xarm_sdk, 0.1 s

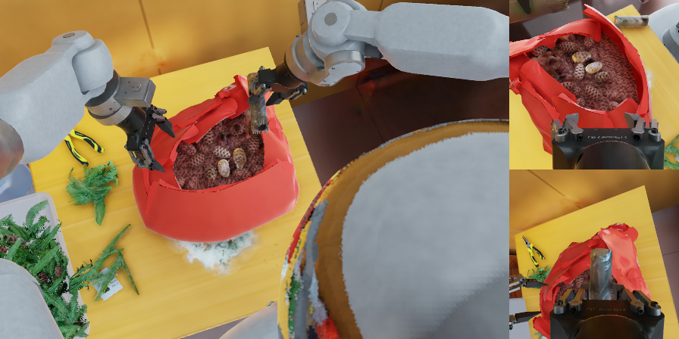R 523 -116 259, 23 33 -92, -23 -89 -38, 35. L 512 74 191, -19 -31 -93, -85 52 0, 73. Camera 10 80 1289, 35 -13 -93, -34 -94 0
right.set_servo_cartesian([523.4, -116.2, 258.9, -157.4, -7.4, -17.7])
right.set_gripper_position(288)
left.set_servo_cartesian([512.0, 73.6, 191.3, 180.0, -21.1, -121.5])
left.set_gripper_position(613)

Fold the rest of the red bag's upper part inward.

right.set_servo_cartesian([523.4, -116.3, 258.9, -157.4, -7.4, -17.6])
right.set_gripper_position(0)
left.set_servo_cartesian([511.4, 72.8, 172.8, 179.2, -21.0, -123.8])
left.set_gripper_position(606)
